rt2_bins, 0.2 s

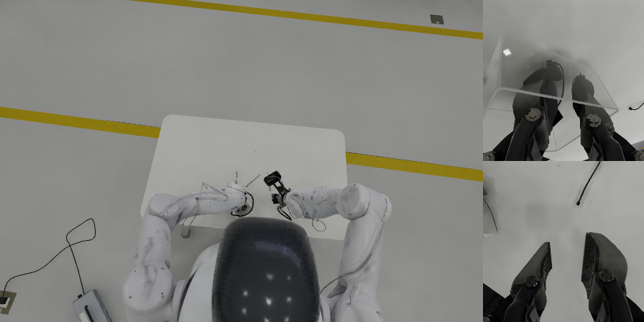R 464 -101 102, 41 34 -85, 63 -78 -1, 29. L 432 48 14, 21 -16 -97, 94 -24 24, 10. Camera 26 37 1359, 42 3 -91, 10 -99 2

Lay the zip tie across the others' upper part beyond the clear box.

0 128 128 128 128 128 128 191 129 128 125 128 128 128 238
